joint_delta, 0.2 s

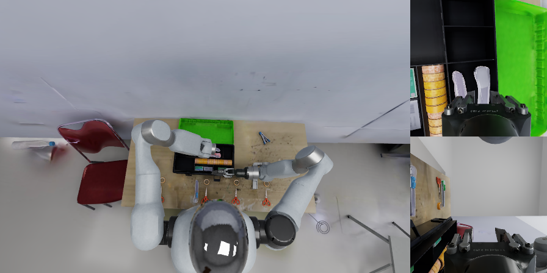R joints -171 -54 56 89 -40 3 70, 287 -20 201, 0 100 0, 1 0 100, 43. L joints -29 -83 115 -94 101 -34 7, 465 22 86, 29 -3 -96, 95 -10 29, 30. Camera 34 32 1465, 35 0 -94, 1 -100 0

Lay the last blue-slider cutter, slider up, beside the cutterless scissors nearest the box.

R500500500500500500500501 L495493505531510513420501
